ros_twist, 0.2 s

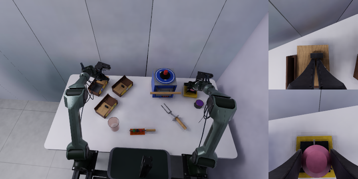R 514 -377 78, 56 -9 -82, -16 -99 -1, 51. L 568 301 66, 44 -17 -88, -36 -93 0, 4. Camera -146 17 981, 56 3 -83, 5 -100 0

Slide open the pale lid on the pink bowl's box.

right_twist: {linear: {x: -0.002, y: 0.002, z: 0.069}, angular: {x: 0.00, y: 0.01, z: 0.00}}
right_gripper: {position: 0.010}
left_twist: {linear: {x: -0.087, y: 0.001, z: 0.096}, angular: {x: 0.00, y: 0.05, z: -0.05}}
left_gripper: {position: 0.003}
